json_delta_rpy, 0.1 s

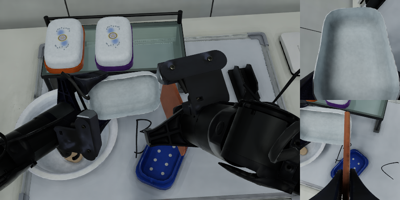R 252 -48 271, 57 20 -80, 27 -96 -5, 6. L 341 82 191, 69 -64 -34, -47 -4 -88, 77. Camera 2 7 729, 52 -2 -85, -5 -100 -1

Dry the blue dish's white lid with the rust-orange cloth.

{"right": {"position": {"x": -2.2, "y": 3.5, "z": 1.3}, "rotation": {"roll": 0.4, "pitch": -0.3, "yaw": 0.2}, "grip": 0.00}, "left": {"position": {"x": -0.3, "y": -3.1, "z": -0.4}, "rotation": {"roll": -0.8, "pitch": 1.2, "yaw": 0.2}, "grip": 0.66}}
